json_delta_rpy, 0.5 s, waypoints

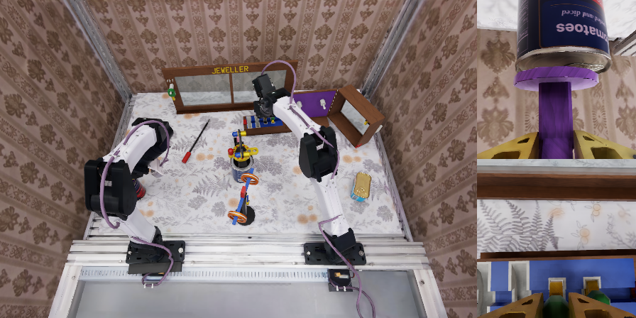R 546 -88 109, 54 2 -84, 9 -100 3, 14. L 240 402 162, -17 75 -64, -98 -21 1, 20. Camera -172 -22 947, 50 4 -86, 2 -100 -4

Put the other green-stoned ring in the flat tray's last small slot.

{"right": {"position": {"x": -2.0, "y": -1.3, "z": -3.2}, "rotation": {"roll": 0.4, "pitch": 1.1, "yaw": 0.1}, "grip": 0.00}, "left": {"position": {"x": -8.5, "y": 9.9, "z": 15.2}, "rotation": {"roll": 3.1, "pitch": 0.2, "yaw": 0.0}, "grip": 0.00}}
